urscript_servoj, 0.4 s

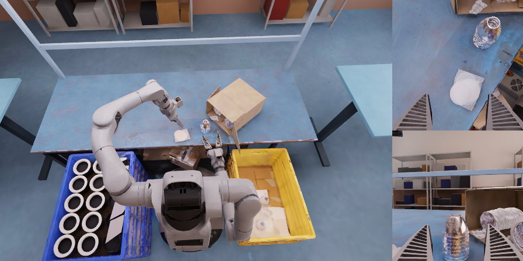R joints -103 0 -2 -91 -1 34 7, 484 -156 102, 98 17 4, 17 -99 0, 93. L joints -23 32 96 -86 -90 72 -2, 555 60 167, 14 -19 -97, -81 -58 0, 95. Camera -176 -38 1318, 50 -2 -87, -4 -100 0
servoj([-1.7927, -0.0046, -0.0408, -1.5798, -0.0153, 0.6012, 0.1162]) # right
rq_move(58) # right
servoj([-0.3949, 0.5615, 1.6713, -1.5070, -1.5771, 1.2555, -0.0372]) # left
rq_move(54) # left

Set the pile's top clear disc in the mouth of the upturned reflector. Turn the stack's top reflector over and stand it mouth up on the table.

servoj([-1.6473, -0.0125, -0.0487, -1.3022, 0.0125, 0.7971, 0.1485]) # right
rq_move(56) # right
servoj([-0.2731, 0.7119, 1.7004, -1.6753, -1.4993, 1.0307, 0.0042]) # left
rq_move(51) # left
